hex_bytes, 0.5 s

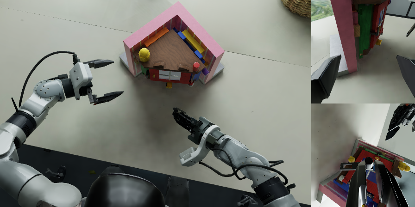R 56 815 182, -70 42 58, -49 -87 3, 11. L -105 816 283, 93 19 31, 31 0 -95, 82. Camera 936, 0 97 25, 100 0 0

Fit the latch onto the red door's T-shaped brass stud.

6FC9C2A184C97FB9DCFFF80080080080080080000C
